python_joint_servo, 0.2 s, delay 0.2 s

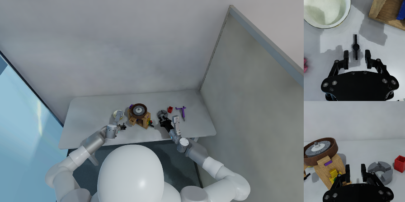R joints 42 57 -68 -99 74 -12 -13, 574 -156 153, 89 44 -11, 42 -89 -19, 22. L joints -55 38 66 -90 -96 41 48, 576 156 46, 62 -9 -78, -17 -98 -2, 30. Camera -57 -51 1142, 63 -3 -78, -3 -100 1
right.servo_j([0.735, 0.987, -1.196, -1.736, 1.285, -0.206, -0.231])
right.gripper.move(0.022)
left.servo_j([-0.952, 0.659, 1.157, -1.563, -1.679, 0.708, 0.829])
left.gripper.move(0.030)

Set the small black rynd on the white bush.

left.servo_j([-0.952, 0.649, 1.163, -1.534, -1.660, 0.699, 0.797])
left.gripper.move(0.031)
